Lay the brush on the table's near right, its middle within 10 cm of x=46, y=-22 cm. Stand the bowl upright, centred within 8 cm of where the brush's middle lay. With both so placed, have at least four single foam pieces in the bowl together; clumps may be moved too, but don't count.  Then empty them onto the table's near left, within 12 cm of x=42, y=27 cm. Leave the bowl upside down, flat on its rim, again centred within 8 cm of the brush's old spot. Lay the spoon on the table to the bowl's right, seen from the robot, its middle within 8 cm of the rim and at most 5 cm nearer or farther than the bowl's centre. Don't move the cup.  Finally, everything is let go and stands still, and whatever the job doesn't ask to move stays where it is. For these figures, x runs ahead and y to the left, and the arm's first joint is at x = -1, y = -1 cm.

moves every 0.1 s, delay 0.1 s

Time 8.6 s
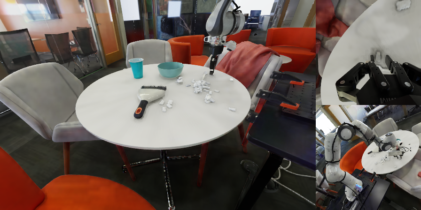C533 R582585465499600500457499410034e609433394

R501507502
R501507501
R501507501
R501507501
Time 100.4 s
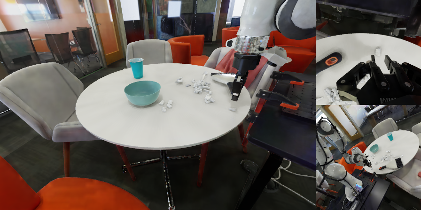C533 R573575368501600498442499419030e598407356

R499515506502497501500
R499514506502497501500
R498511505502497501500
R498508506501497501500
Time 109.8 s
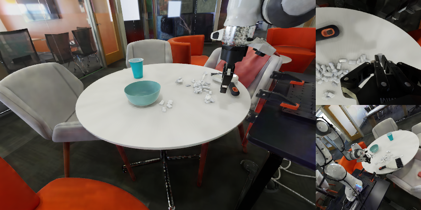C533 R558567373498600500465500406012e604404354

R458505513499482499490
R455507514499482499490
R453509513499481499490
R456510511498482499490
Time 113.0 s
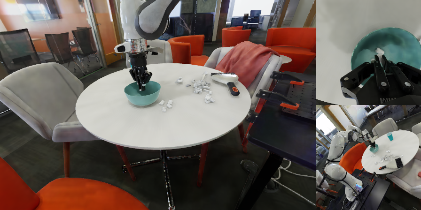C533 R477577400501600499576499435021e575449376

R492520494500498501509
R493519493
R494519492
R495520492
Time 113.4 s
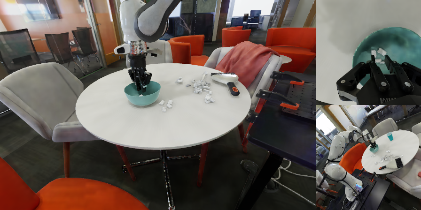C533 R476577400500600499576500435030e575450376

R496521492
R496521492
R497521491
R497521491
R497521491
R497505492
R497490492
R502471489
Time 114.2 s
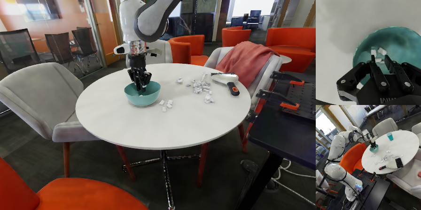C533 R475577400500600500577500436030e575449376

R510454485499499501500
R517458480493497506500
R524468476488495510500
R529483477484493514506
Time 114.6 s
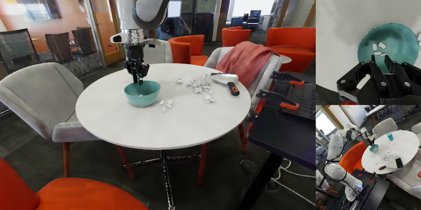C533 R474564398495600497578503438030e579442377

R530494478482492517506
R530500476482492519507
R529500473482492519500
R527500471483493520505
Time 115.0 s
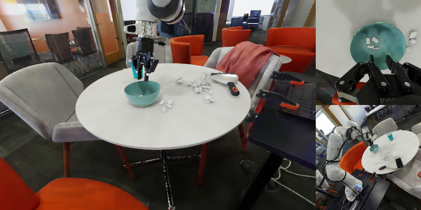C533 R482562395480596480583506444038e592437386

R524499470483493519500
R515500475487495515500
R510501477488496514500
R505501479489497513500
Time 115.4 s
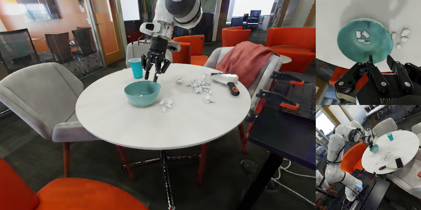C533 R490561391469589466586511449041e604438395

R503501479489498513500
R502500482490499512500
R500500486492500510500
R500500488492500509500
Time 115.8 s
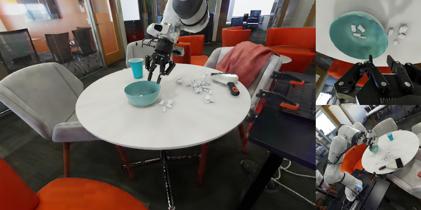C533 R492561387463583458586514452041e611442400

R499499488492500509500
R500498487492499509500
R500498488493500509500
R498499490494500507500
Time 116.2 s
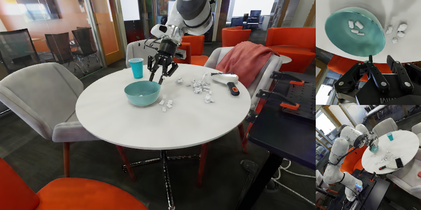C533 R494561385459579453587517453041e616445403

R496499492495501505500
R494499493497502504500
R494498493497502503500
R494498494498502503500
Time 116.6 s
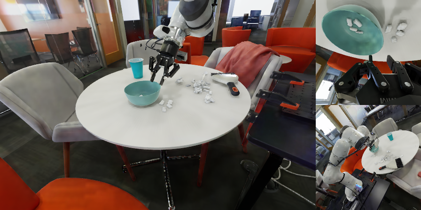C533 R495561384458577452587518453041e618447405

R494498495498502503500
R495499495498502503500
R495499495498502503500
R495499495498502503500
R495499495498502503500
R495499495498502502500
R496500496498502502500
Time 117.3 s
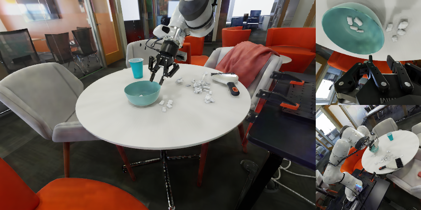C533 R494561384457576451586519453041e618447405

R497500498
R498500499
R498500499
hold
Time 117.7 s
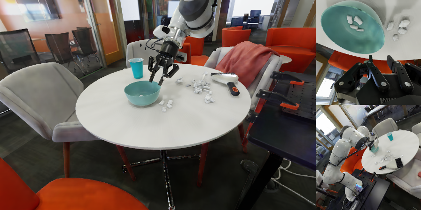C533 R493561383456575451586519452041e618448405

R498499499
R498499499
hold
hold
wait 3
